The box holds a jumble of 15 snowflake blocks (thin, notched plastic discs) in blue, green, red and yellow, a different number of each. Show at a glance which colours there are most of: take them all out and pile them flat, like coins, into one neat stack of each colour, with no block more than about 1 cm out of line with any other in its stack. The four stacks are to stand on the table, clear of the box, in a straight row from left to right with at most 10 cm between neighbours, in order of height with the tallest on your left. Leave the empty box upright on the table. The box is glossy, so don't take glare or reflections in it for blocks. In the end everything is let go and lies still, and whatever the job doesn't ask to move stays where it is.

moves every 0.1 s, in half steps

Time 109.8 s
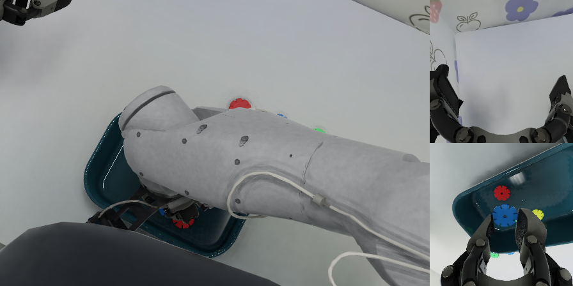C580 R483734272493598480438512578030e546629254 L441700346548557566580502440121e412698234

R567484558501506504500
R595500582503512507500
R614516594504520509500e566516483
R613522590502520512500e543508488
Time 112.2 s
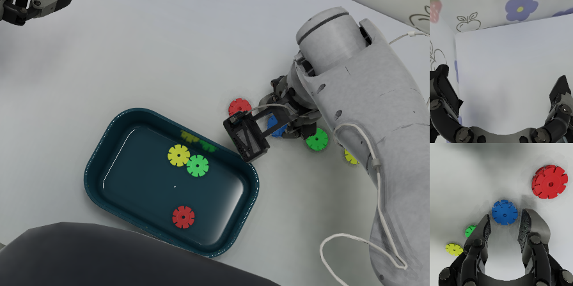C580 R523757305479597486452503588038e550648252 L441700346548557566580502440121e412698234

hold
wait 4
R499472498
R497446497
R483406483502502499500
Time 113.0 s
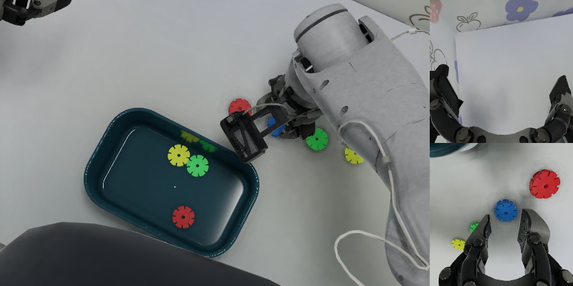C580 R522750304480597486452503588038e552641252 L441700346548557566580502440121e412698234

R468382467
R430410434504502499500e519384495
R409452412505504496500e490406497
R404488387501500491500
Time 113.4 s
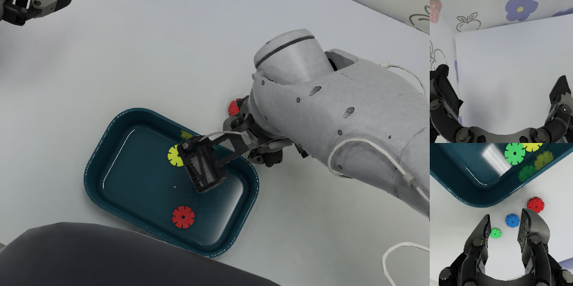C580 R507736290481598490456501590038e556623251 L441700346548557566580502440121e412698234

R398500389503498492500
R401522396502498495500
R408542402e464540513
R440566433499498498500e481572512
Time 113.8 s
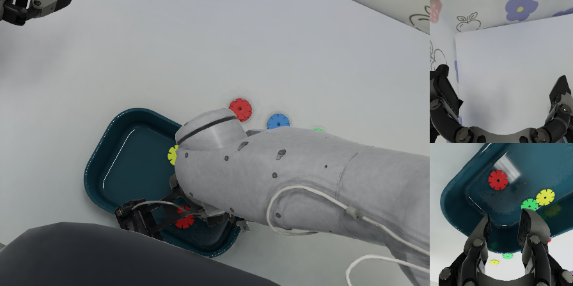C580 R489742272485599493457500590038e549623253 L441700346548557566580502440121e412698234

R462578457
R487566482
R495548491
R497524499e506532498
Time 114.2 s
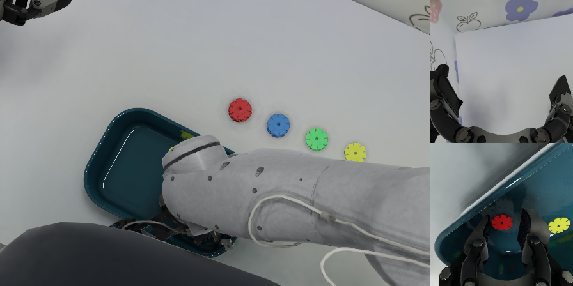C580 R485754268485599492456500590038e546634254 L441700346548557566580502440121e412698234

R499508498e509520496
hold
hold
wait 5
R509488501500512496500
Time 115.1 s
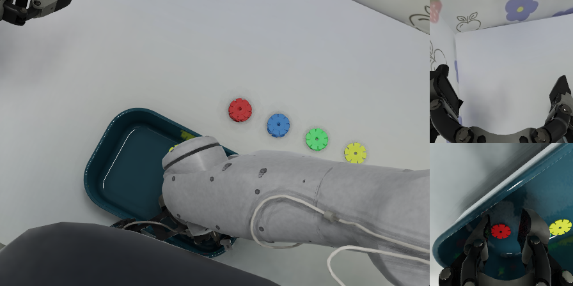C580 R486754268485599492458501591038e548636254 L441700346548557566580502440121e412698234

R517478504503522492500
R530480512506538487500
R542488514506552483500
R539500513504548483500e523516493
